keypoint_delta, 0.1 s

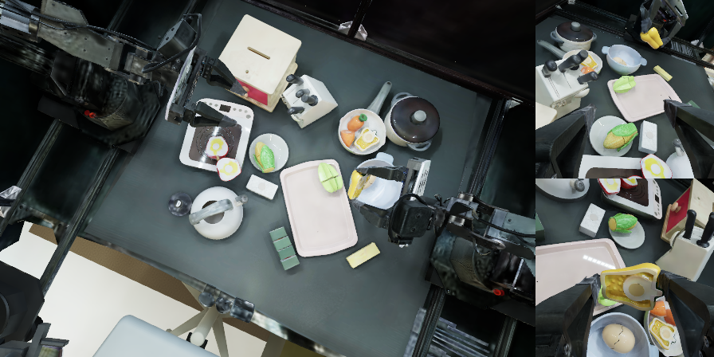R 175 549 72, -76 54 36, 12 -43 90, 56. L -57 514 216, 92 28 -28, -19 -30 -93, 66. Camera 721, 0 99 16, 100 0 0

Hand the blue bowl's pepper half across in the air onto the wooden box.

R488501497489484509488478496 L518496485490483483503495475
